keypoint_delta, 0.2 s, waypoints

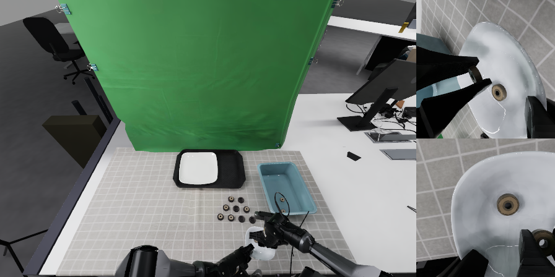R 222 824 182, 1 100 -3, 99 -1 -17, 21. L 156 841 155, 63 67 40, -55 75 -38, 3. Camera 923, -1 72 69, 100 2 0

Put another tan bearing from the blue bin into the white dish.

R496508496512500502488500506 L499500500504497502499504498
